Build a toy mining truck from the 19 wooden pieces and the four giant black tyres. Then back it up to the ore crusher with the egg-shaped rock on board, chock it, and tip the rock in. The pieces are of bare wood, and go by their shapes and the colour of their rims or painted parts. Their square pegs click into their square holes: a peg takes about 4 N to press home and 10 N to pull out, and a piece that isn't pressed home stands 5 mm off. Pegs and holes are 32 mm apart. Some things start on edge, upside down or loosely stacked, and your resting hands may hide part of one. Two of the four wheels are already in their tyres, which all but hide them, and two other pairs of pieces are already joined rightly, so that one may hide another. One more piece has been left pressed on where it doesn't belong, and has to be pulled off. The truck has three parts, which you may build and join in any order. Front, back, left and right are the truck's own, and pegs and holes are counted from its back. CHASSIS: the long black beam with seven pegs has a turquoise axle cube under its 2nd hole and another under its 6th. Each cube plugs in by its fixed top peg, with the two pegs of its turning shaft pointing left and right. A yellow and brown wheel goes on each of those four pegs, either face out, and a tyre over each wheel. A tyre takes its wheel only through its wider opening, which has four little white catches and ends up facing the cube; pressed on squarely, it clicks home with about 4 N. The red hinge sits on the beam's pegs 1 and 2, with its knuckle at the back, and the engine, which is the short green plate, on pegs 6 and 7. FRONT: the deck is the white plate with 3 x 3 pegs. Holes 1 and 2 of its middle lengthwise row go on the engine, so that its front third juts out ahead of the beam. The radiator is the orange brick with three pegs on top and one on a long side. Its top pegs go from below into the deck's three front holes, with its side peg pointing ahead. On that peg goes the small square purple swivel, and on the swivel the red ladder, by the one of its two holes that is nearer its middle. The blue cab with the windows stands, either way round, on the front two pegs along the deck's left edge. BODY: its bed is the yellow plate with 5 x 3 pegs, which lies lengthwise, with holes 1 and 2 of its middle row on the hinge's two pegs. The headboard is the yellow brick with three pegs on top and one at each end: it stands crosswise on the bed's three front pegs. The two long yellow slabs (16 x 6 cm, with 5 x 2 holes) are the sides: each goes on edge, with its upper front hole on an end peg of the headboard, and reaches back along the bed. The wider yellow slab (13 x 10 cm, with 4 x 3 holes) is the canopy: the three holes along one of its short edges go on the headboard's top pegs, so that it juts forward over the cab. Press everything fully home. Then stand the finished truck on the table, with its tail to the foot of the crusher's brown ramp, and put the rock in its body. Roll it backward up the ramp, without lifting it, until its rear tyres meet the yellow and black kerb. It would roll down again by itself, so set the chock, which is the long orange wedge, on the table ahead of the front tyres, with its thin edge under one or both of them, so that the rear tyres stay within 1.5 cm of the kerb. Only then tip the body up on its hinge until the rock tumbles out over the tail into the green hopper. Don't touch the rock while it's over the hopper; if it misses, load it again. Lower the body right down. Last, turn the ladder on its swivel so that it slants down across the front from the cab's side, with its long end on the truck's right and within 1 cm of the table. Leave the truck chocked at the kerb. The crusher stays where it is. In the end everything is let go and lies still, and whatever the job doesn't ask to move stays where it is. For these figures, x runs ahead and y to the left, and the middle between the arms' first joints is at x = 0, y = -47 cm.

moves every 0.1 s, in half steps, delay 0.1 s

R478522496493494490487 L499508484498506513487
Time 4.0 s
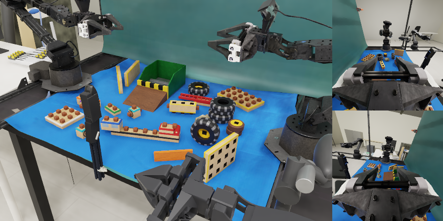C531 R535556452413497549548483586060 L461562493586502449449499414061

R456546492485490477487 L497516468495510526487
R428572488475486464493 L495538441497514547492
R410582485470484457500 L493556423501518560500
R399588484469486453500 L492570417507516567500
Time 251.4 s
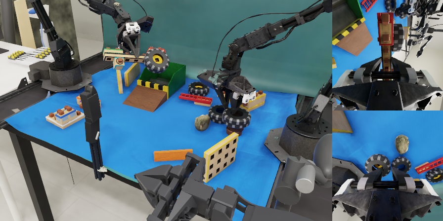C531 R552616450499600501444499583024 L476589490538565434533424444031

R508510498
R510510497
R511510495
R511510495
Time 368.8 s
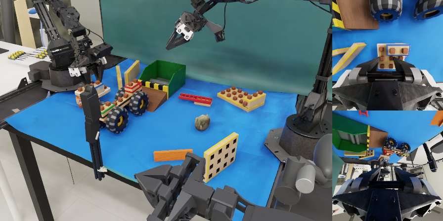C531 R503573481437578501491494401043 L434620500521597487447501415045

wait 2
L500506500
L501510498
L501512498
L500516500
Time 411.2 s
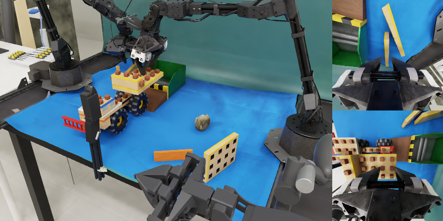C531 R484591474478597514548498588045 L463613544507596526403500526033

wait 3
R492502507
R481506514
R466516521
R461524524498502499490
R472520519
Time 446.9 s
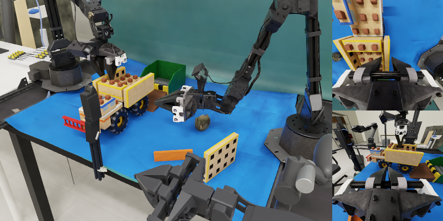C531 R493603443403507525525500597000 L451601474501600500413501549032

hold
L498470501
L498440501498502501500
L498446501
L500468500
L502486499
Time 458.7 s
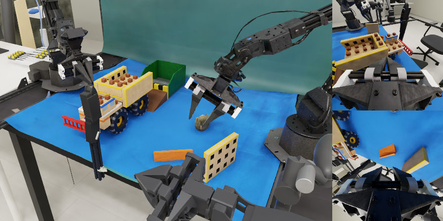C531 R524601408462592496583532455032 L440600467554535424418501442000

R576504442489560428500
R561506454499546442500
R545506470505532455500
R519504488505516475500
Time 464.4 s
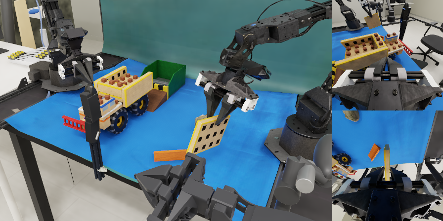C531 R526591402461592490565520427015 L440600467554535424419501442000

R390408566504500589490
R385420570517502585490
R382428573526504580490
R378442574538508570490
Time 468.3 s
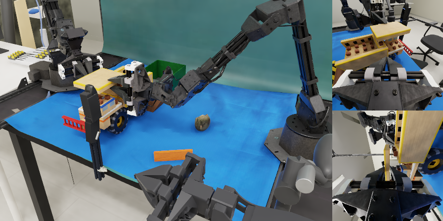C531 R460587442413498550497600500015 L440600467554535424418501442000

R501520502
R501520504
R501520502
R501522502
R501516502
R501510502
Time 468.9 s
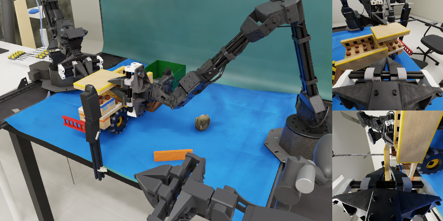C531 R460589442413499550498600500015 L440600467554535424418501442000

R501506502
R502506499
R502504499
hold
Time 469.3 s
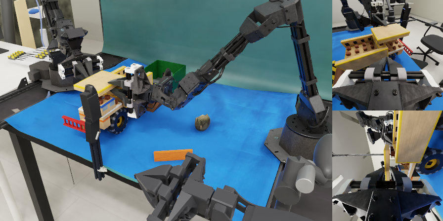C531 R460589442413499549499600500015 L440600467554535424418501442000

hold
R501504504
R501506504
R501506504
R502506506
R502504506
R502504506
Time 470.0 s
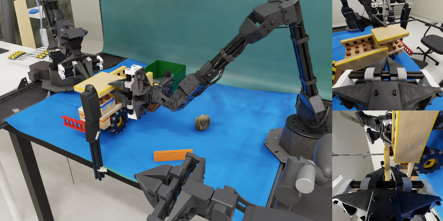C531 R460590442413499549499600500015 L440600467554535424418501442000

R502504506
R502506506
R501508504
R501512504
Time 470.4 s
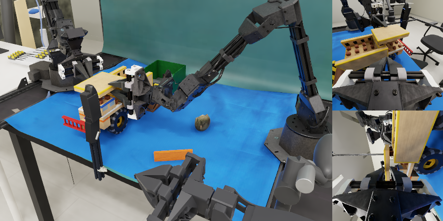C531 R460590442413498549498600500015 L440600467554535424418501442000

R501512504
R501510504
R501508502
R502504501
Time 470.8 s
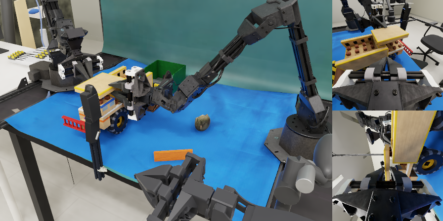C531 R460591442413499550499600500015 L440600467554535424418501442000

R502504501
hold
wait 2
L506468498491496505500
L511434495480494508500
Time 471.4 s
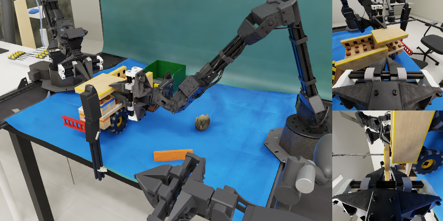C531 R460592442413499550499600500015 L440599467554535424419499442000

L526406484473482535500
L541394477472470561500
L547408475484462578500
L545424476492460586500
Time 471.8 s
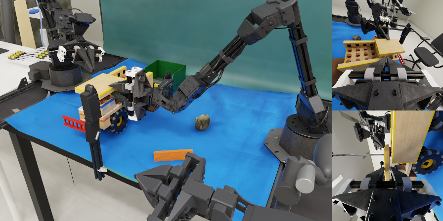C531 R460592442413499550499600500015 L445582463552544427440459432000

L544446479504456584500
L542458481514454581500
L541470484519450578500
L540476486522446575500
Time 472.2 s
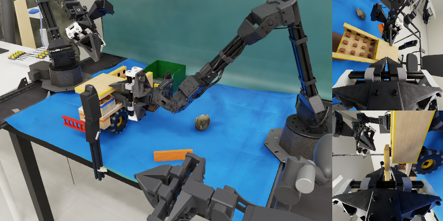C531 R460592442413499550499600500015 L451577459541571443484444419000

L539486490529444569500
L537492491532442566500
L534504494539438561500
L530514497544438558500
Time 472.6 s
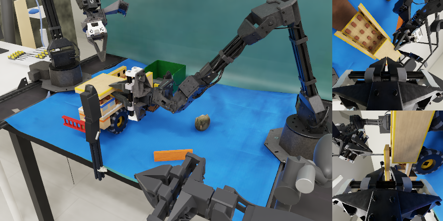C531 R460592442413499549499600500015 L456578456517595476542471414000

L524538503545448547500
L519560507545458539500
L513548509527476521500
L511524507511490507500
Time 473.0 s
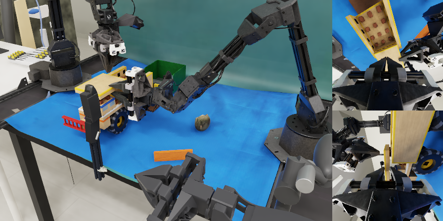C531 R460592442413499549499600500015 L457588456498600500563501422000

L511502507
L509494508
L507492508
L507492510
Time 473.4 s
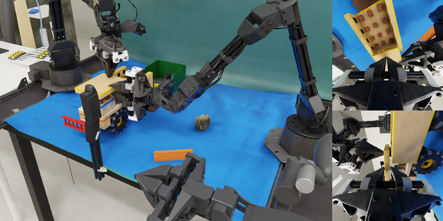C531 R460592442413499549499600500015 L458589456498600500563501422000

L507490510
L507490510
L504492507
L501492504
L501492502
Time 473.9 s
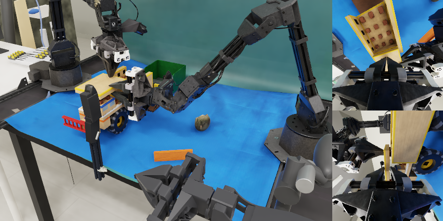C531 R460592442413499549499600500015 L459589456498600500564501423000

L501492502
L501496502
hold
hold
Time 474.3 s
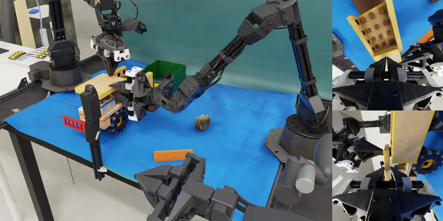C531 R460592442413499549499600500015 L459589457499600500564501423000

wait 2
L500504500
L500510500
L499514502
L499518502
L499514502
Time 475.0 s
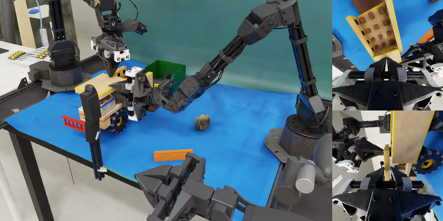C531 R460592442413499549499600500015 L459590457499600500564500423000

L498510501
L498506501
L498506501
L498506501
L498506501
L498506501
L498506501
L498504501
L498504501
L498504501
hold
R498500501500500500514
R498498501500500500509
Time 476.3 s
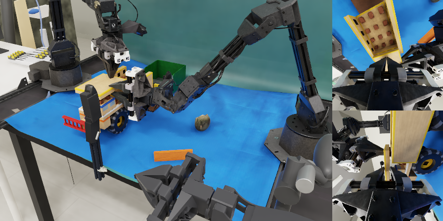C531 R460592442413499550499600500017 L459590457499600499564500423000

R500500500500500500506
hold
R499496496
R499496496
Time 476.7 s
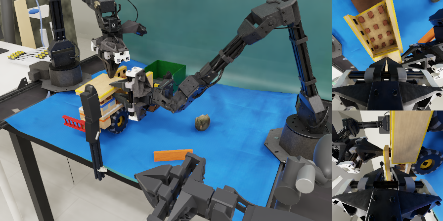C531 R460592443413500550499600500024 L459591457499600499564500423000

R497498497
R499500496
R509498489
R519498486
R520496484
R518490484
R517490487
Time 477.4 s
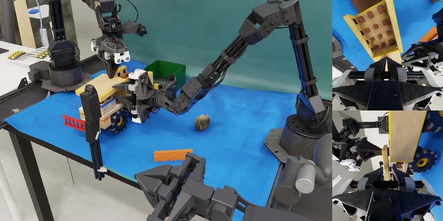C531 R463593441413500550500600500024 L459591457499600500564500423000

R517492487
R515490487
R515490487
R512490490
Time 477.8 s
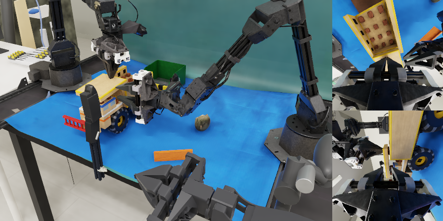C531 R466593440413500550500600500024 L459591457499600500564500423000

R507490494
R503490495
R501490496
R501490496
R501490496
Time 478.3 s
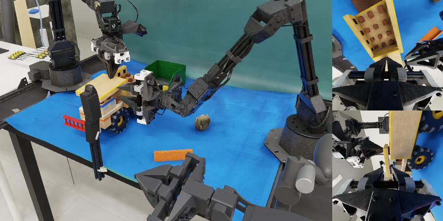C531 R467593439413500550500600500024 L459591457499600500564500423000

R501494496
hold
hold
hold
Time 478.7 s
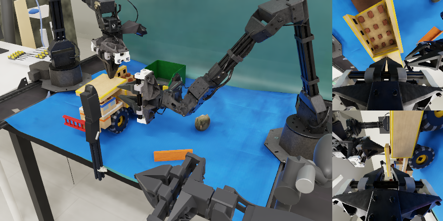C531 R467592439413499550499600500024 L459591457499600500564500423000

hold
L500506500
L501510502
L500514500
L500516500
L501520502
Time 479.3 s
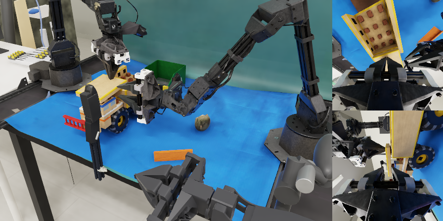C531 R467592439413499550499600500024 L459592457499600499564500423000

L498522501
L498518501
L498514501
L498514501
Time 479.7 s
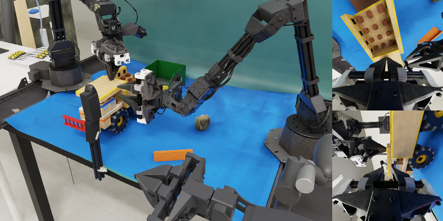C531 R467592439413499550499600500024 L459592457500600498564499423000

L500516500
L500516500
L500516500
L500516500
L498516501
L498516501
L498516501
L498516501
L498516501
L498516501
L499516502
L499516502
L499516502
L499514502
L501516502
L501516502
L499514502
L499514502
L501516502
L501516502
L501508502
L500502500
L501496502
L500488500
L500470500
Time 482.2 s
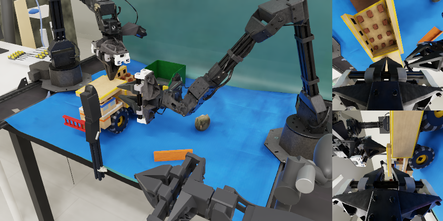C531 R467592439413499550499600500024 L459592458498600500564501423000

L499452498
L504448493
L504452493
L504464493
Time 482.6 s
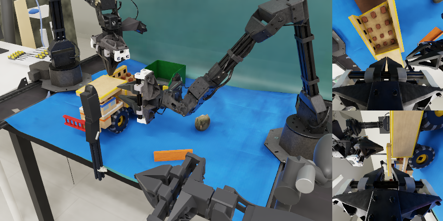C531 R467592439413499550499600500024 L458588458497600502564504423000

L504472493
L504476493494500495500
L504478493494500495500
L504478493494500495500
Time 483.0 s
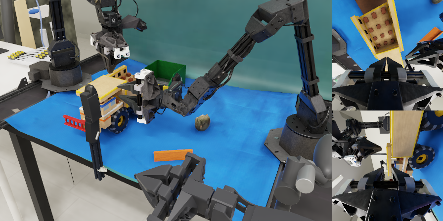C531 R467592439413499550499600500024 L458586458497600502564503423000

L503482495
L501488496
L501492498
hold
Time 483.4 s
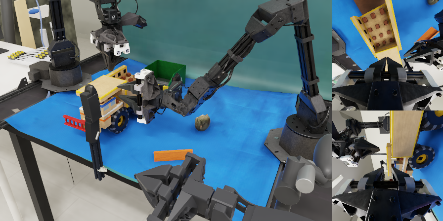C531 R467592439413499550499600500024 L459584457499600500564501423000

hold
hold
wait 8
R526502488498498499537 L490502509501496502534
R552502472498498499537 L480506518497494503534
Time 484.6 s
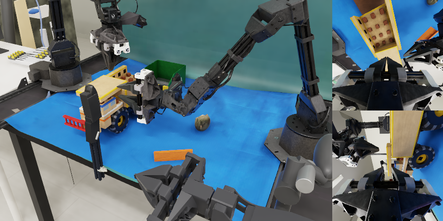C531 R468593438413500550500600499037 L459584457499600499565500424010

R570514483476486482523 L467510531495490506524
R579528499455474468505 L462516539496488507506
R584540523444476454500 L459518546494486508500
R588546534445482448500 L458520548495484510500
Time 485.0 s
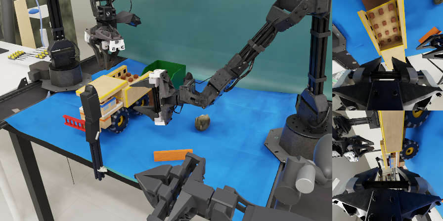C531 R482597437410529533521594473060 L451584463496600494570499429034

R588550528451490442500 L457520546495484510500
R589552525458494435500 L457520546495484510500
R589552524464502429500 L457522546495486510500
R587550526469508426500 L457524546495486510500
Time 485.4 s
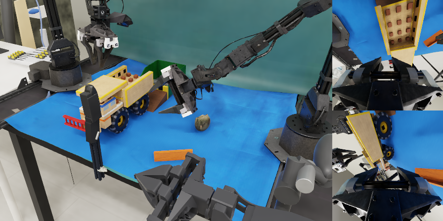C531 R497605439426564518550572452060 L445585469493599489575498434034

R586544530484514419500 L457522546495484510500
R586540529493518412500 L457524546497484511500
R585538527504520409500 L457524546497484511500
R583540527512522407500 L457524544495484512500
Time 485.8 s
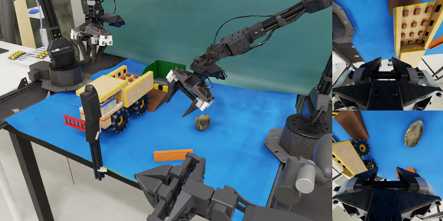C531 R513612444469593518573536441060 L437586477491598483581498441034

R578536523522522408500 L457524544495484512500
R575532521529524408500 L457526544495484512500
R558522518528518427500 L465524536497488511500
R540514515524512447500 L475522526500492508500
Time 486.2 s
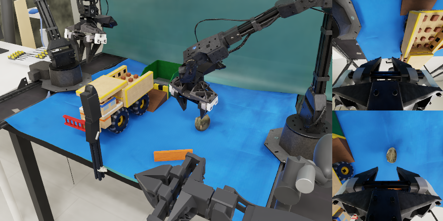C531 R526617447522592533576505435060 L430588484489597477586497448034

R520506511515508473500 L484522515502494508500
R506504505507504488500 L492520509504496507500
R499504504503504495500 L497518505504498507500
R499504502 L499518504504498507500
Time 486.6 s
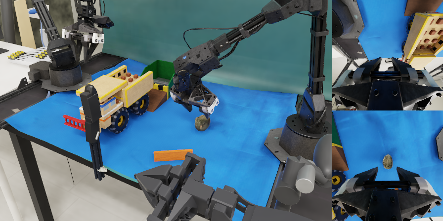C531 R528617448532587538575501434060 L429588485489597476586497450034

R499504502 L497518505504498507500
L497518505504500507500
L499514502504500505500
L498510501
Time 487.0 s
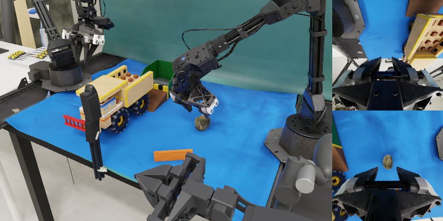C531 R528618448533586538574501433060 L428590486487597477587500451034

L500506500
hold
hold
hold
